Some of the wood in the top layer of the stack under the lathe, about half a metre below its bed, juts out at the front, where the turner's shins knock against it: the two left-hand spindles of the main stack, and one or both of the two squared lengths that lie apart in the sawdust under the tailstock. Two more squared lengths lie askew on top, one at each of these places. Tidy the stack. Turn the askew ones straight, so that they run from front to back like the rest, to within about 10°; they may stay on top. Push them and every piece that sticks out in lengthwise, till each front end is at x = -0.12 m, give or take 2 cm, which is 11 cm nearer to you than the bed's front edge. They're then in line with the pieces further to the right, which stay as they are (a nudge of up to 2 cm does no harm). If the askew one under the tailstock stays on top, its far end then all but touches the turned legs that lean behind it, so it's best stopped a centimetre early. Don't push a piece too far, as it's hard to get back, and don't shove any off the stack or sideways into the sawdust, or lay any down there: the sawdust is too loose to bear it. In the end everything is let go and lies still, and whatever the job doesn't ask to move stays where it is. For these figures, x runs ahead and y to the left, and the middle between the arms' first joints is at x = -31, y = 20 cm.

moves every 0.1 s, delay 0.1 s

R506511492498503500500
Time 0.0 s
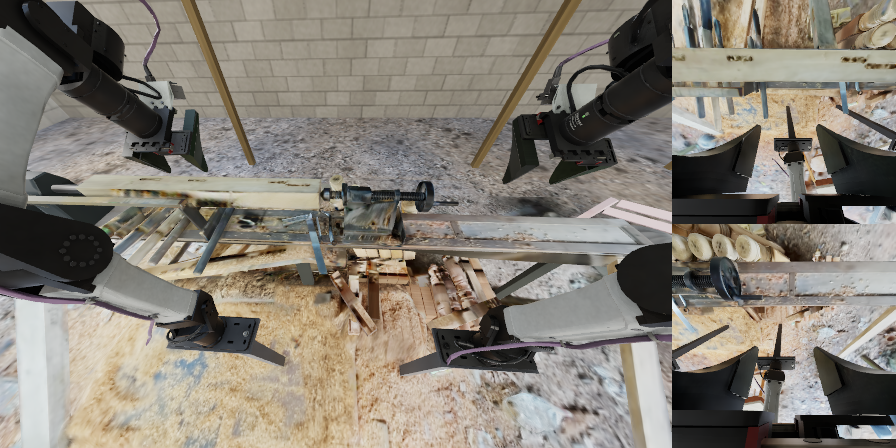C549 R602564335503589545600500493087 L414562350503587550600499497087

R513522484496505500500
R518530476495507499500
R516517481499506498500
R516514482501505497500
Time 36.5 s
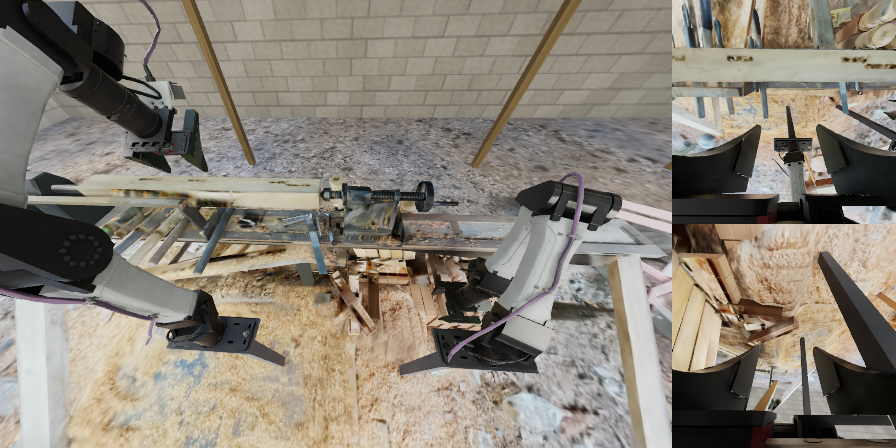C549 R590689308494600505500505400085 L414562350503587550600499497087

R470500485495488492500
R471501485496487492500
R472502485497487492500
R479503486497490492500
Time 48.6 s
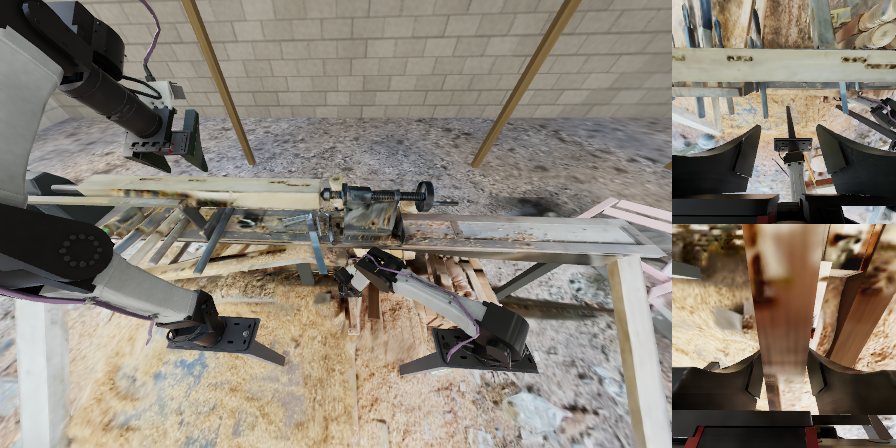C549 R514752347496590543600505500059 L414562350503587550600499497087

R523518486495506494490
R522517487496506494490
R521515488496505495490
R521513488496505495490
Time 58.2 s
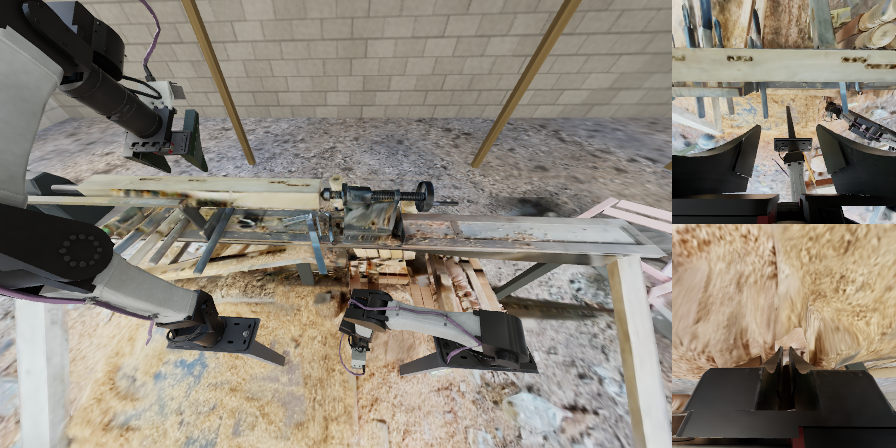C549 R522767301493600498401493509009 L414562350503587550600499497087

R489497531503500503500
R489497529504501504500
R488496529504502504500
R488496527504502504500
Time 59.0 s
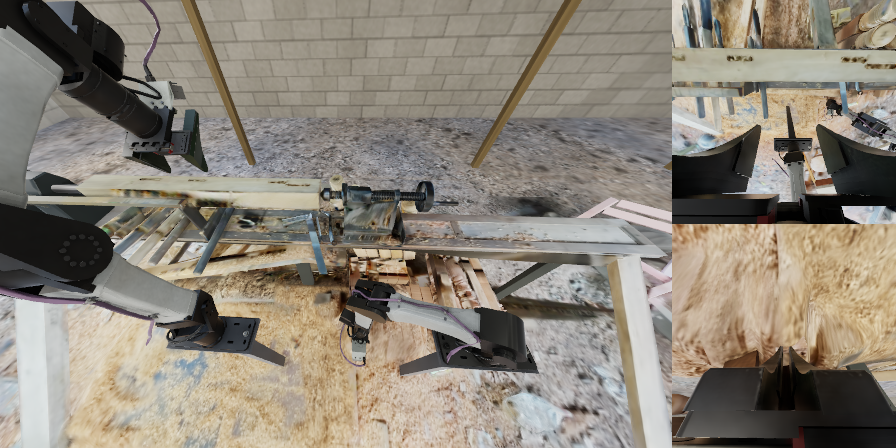C549 R522767307493600496400494508009 L414562350503587550600499497087

R487496529505502504500
R487496526505503504500
R488496523505503504500
R488496521506503504500
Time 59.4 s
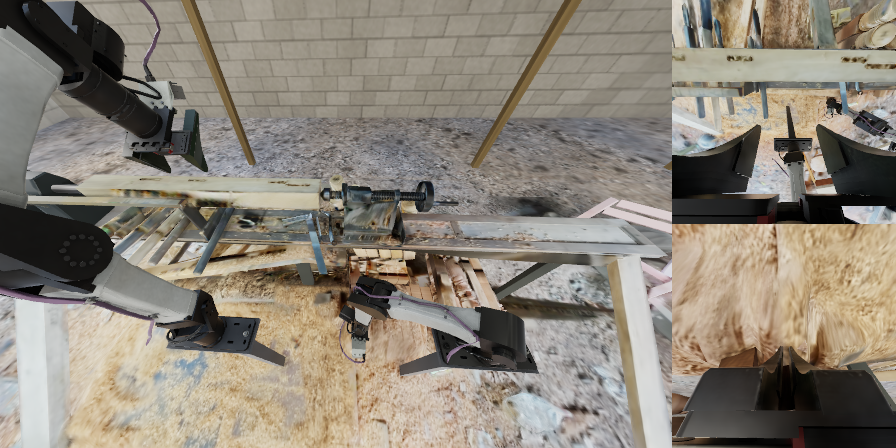C549 R522767308493600495400494508009 L414562350503587550600499497087

R488496521506503504500
R488496521506503504500
R488496520505503504500
R489496518505502504500
R491497512504501503500
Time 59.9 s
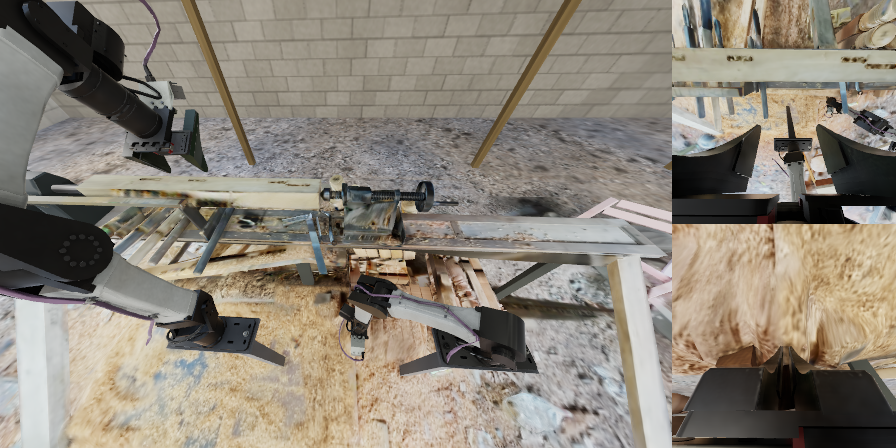C549 R521767311492600497401493509009 L414562350503587550600499497087

R492497508503500502500
R492498506503500502500
R492498506503500502500
R493498506503500502500
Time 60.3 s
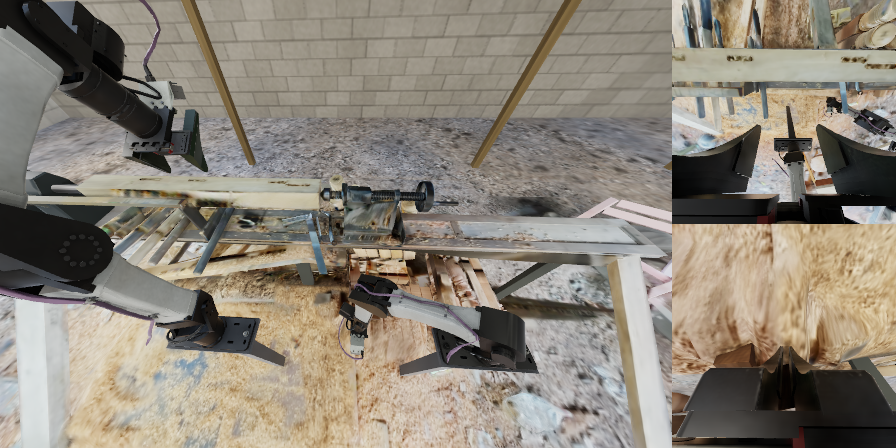C549 R521767312492600498401492510009 L414562350503587550600499497087

R494498504
R494498502
R495499502
R496499501
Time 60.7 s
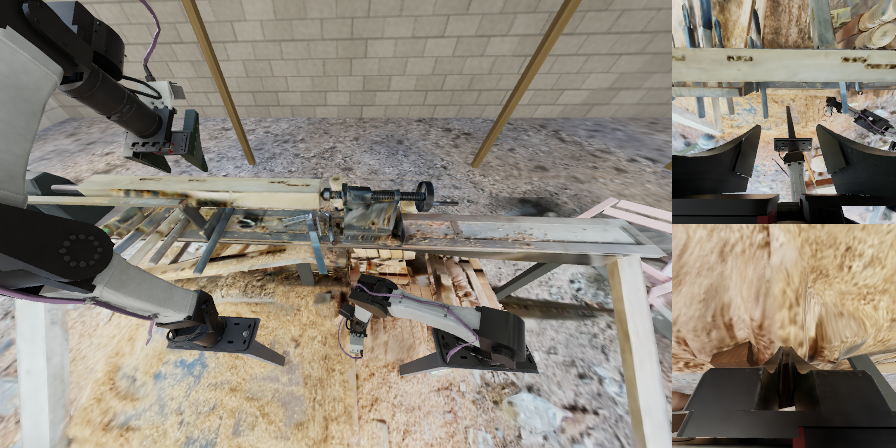C549 R520766313491600500401491510009 L414562350503587550600499497087

R496499500
R497499499
R497499499
R497499499
R499497484
R501494469
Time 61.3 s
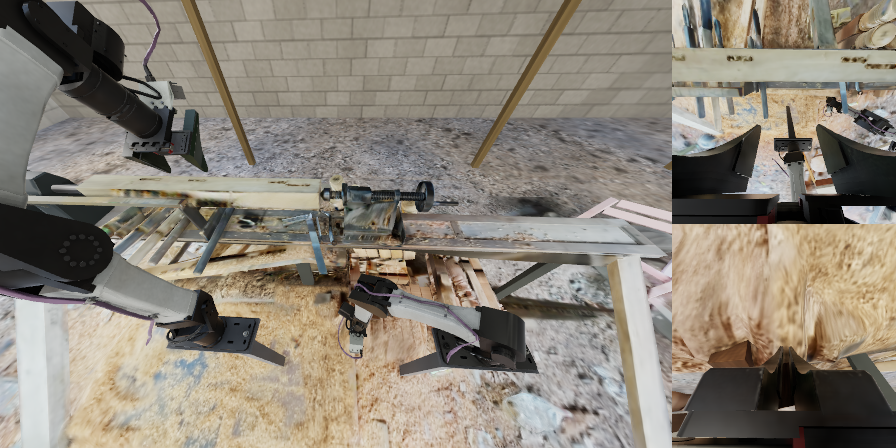C549 R520766314491600501401491510009 L414562350503587550600499497087

R503493467
R509481460496500498518
R514470461495502496518
R518453468495503494540
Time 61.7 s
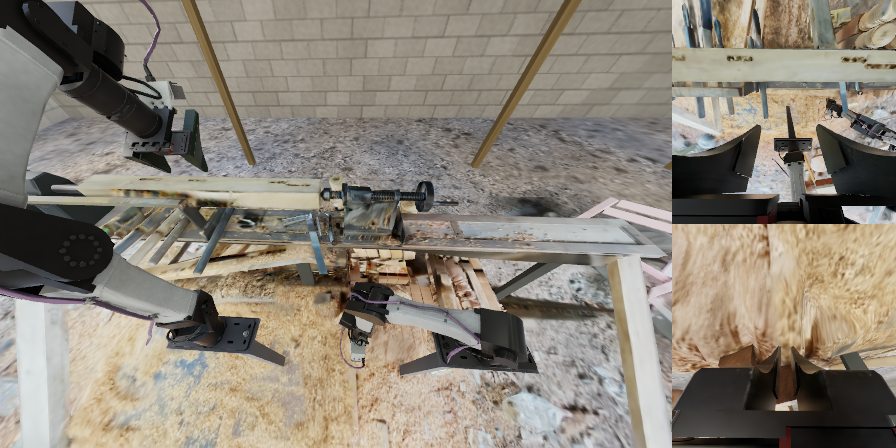C549 R522762305490599505401490508026 L414562350503587550600499497087

R518444474495502493531
R522440480495503493540
R526440482495502491532
R523461482494501492522
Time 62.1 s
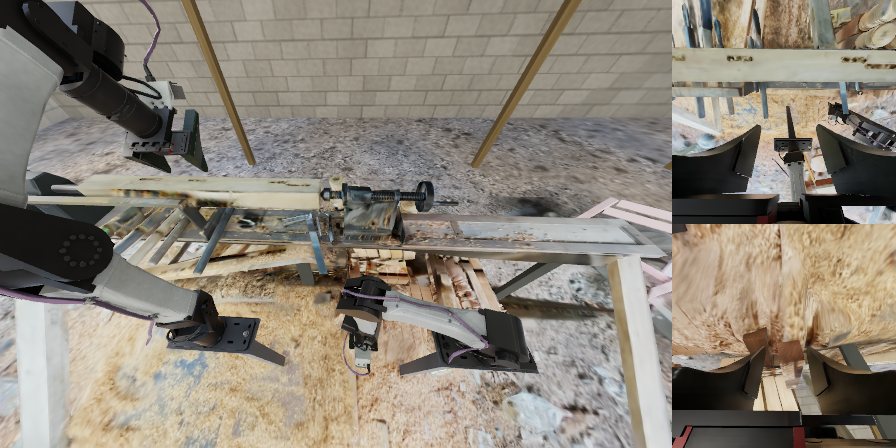C549 R526743301495600505401494509081 L414562350503587550600499497087

R519481483494501493506
R518496483494501494500
R519500483494501494500
R519500483493500494500
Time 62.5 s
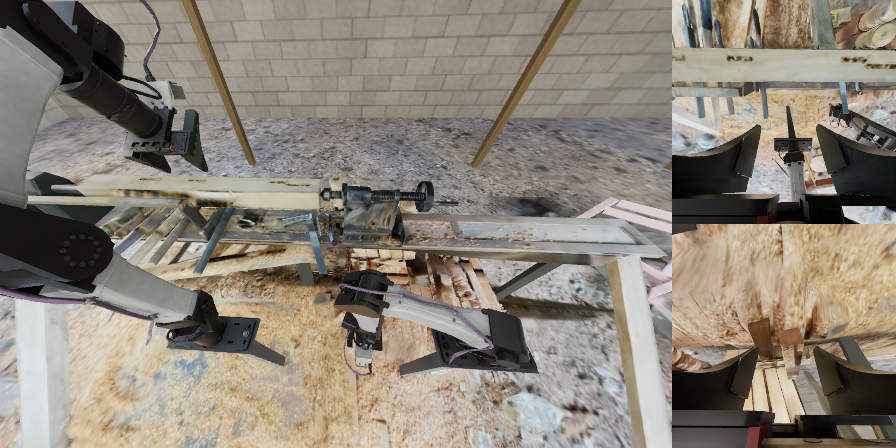C549 R526738301495600506401494510087 L414562350503587550600499497087

R519500483493500493500
R519500484493500493500
R515500487494500494500
R510500490495500496500
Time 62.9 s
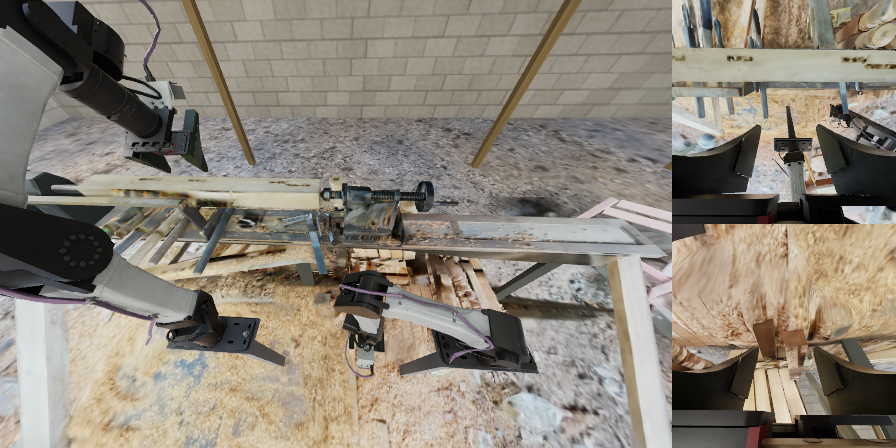C549 R529738299499600504401499510087 L414562350503587550600499497087

R505499493496500498500
R500499497
R498499499
R498499500
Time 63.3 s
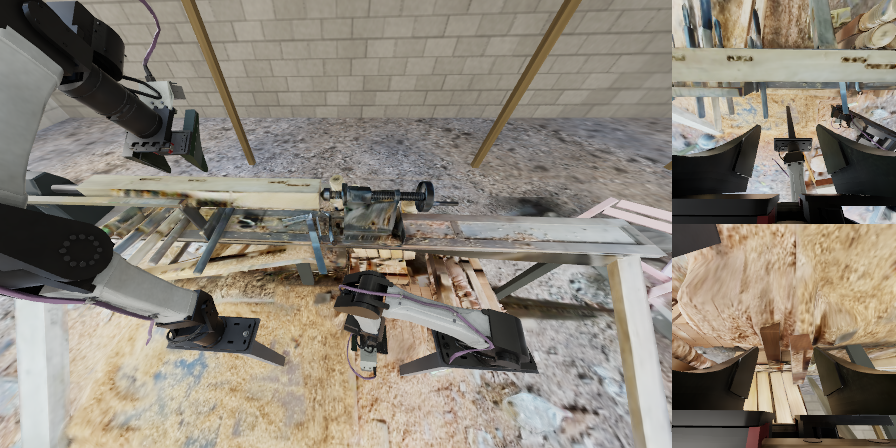C549 R531738297501600500401501510087 L414562350503587550600499497087

hold
hold
hold
hold
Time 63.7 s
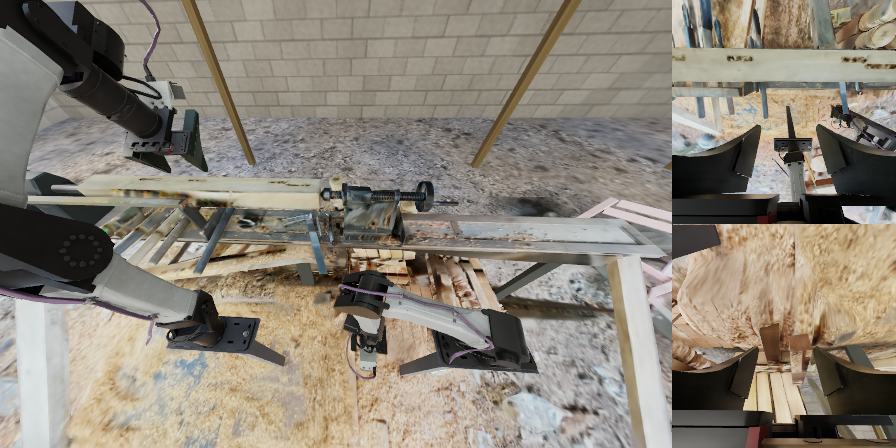C549 R530738297501600500401501510087 L414562350503587550600499497087

hold
hold
hold
hold
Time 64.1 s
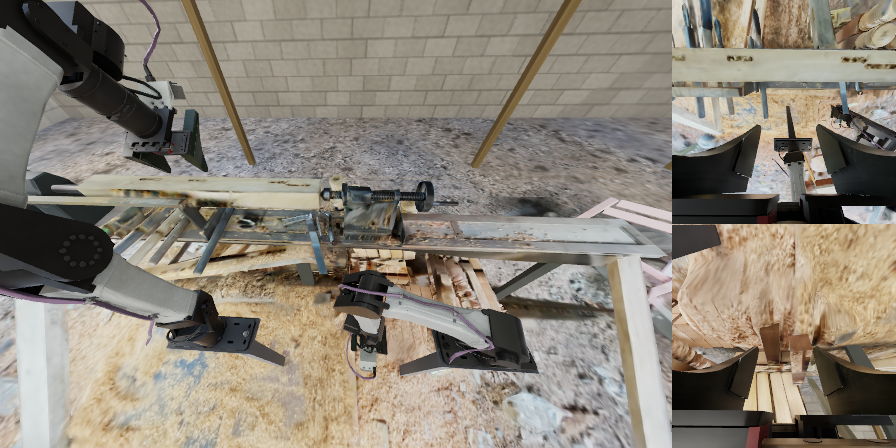C549 R531738297501600500401501510087 L414562350503587550600499497087

hold
hold
hold
hold
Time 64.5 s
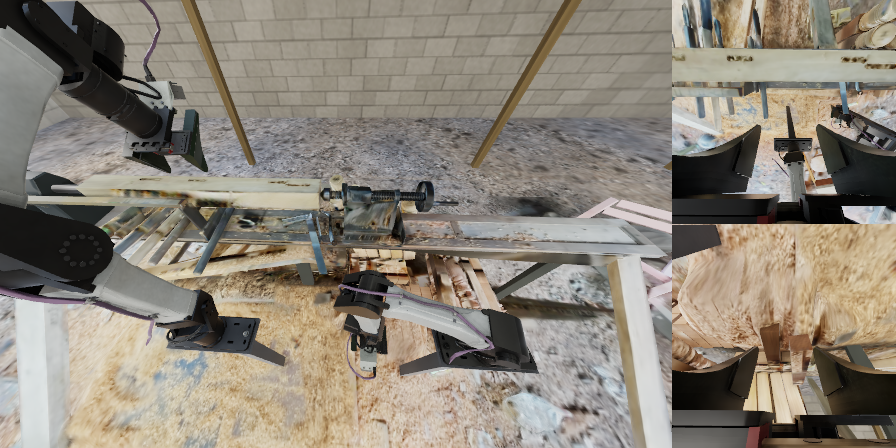C549 R531738297501600500401501510087 L414562350503587550600499497087

hold
hold
hold
hold
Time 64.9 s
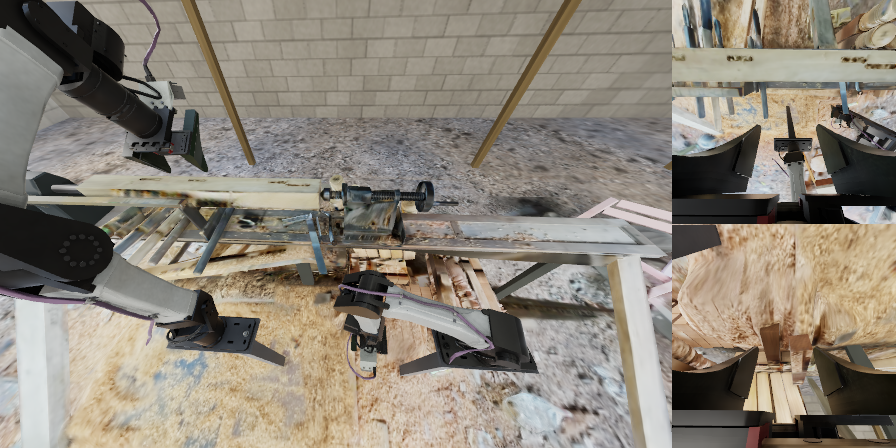C549 R531738297501600500401501510087 L414562350503587550600499497087

done
